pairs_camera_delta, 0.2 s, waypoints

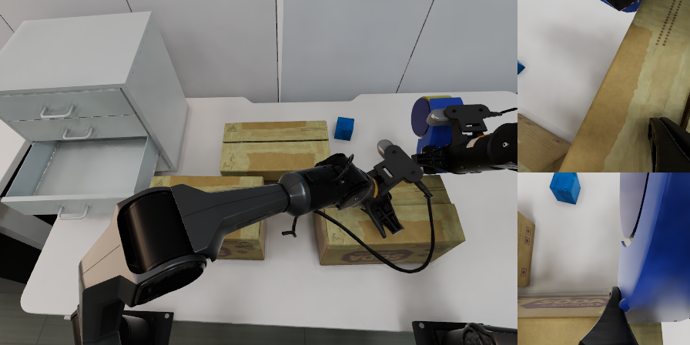R 374 -23 604, 5 6 100, 100 -3 -5, 58. L 245 54 580, 58 19 79, 43 75 -50, 0. Camera 705, -8 -53 -84

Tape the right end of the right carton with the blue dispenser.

R: position x=-2 y=-9 z=-16 rotation rx=-0.7 ry=-0.5 rz=+0.2 grip=-40 | L: position x=+1 y=-10 z=-14 rotation rx=-0.4 ry=-0.8 rz=+0.4
